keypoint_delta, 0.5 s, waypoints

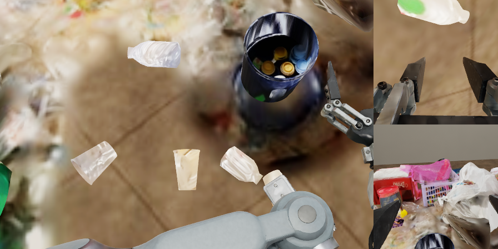R 246 687 300, -10 9 99, 99 0 10, 101. L 251 1096 96, 28 96 2, 82 -25 52, 45. Camera 1192, 0 96 29, 100 0 0

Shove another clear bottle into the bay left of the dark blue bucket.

R500500500500500500500500500 L497535497487504502500498496
